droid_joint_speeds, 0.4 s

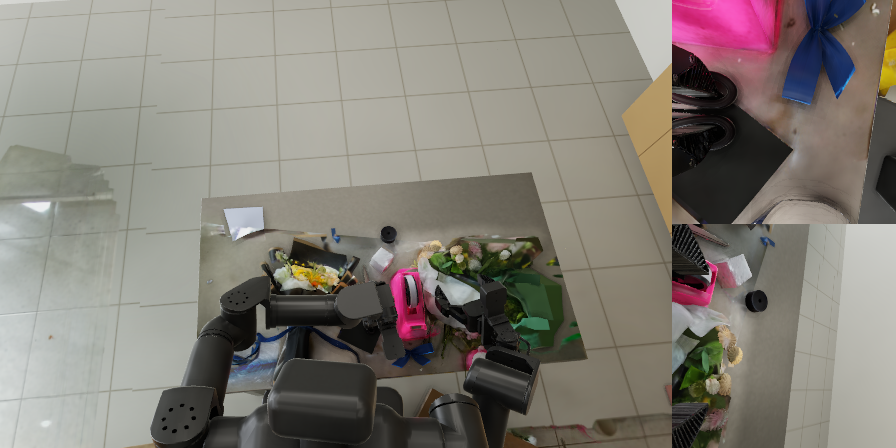R joints 21 -12 -30 -154 2 71 46, 379 -330 200, 79 23 -57, 28 -96 0, 105. L joints -58 3 -94 -87 -35 12 -83, 304 -135 17, 0 0 -100, -25 97 0, 27. Camera 51 -19 1324, 40 0 -92, 1 -100 0

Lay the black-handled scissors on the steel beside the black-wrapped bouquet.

[0.00, 0.00, 0.00, 0.00, 0.00, 0.00, 0.00, 0.00, -0.01, 0.01, 0.01, -0.04, 0.01, 0.02, -0.03, 1.00]
